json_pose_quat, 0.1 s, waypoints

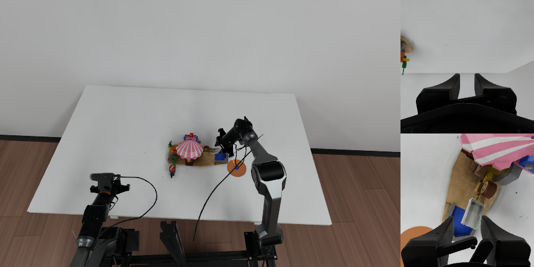R 407 -137 114, 7 35 -93, 92 35 20, 36. L 215 314 175, 80 7 -59, -7 100 2, 20. Camera -156 -22 1053, 57 -2 -82, 1 -100 3
{"right": {"position": [0.407, -0.137, 0.114], "rotation": [0.070, -0.547, -0.817, -0.169], "gripper": 0.036}, "left": {"position": [0.215, 0.314, 0.175], "rotation": [0.452, -0.027, 0.891, 0.027], "gripper": 0.020}}

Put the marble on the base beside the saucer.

{"right": {"position": [0.376, -0.203, 0.087], "rotation": [-0.010, -0.287, -0.956, -0.061], "gripper": 0.037}, "left": {"position": [0.216, 0.314, 0.175], "rotation": [0.453, -0.030, 0.891, 0.028], "gripper": 0.021}}
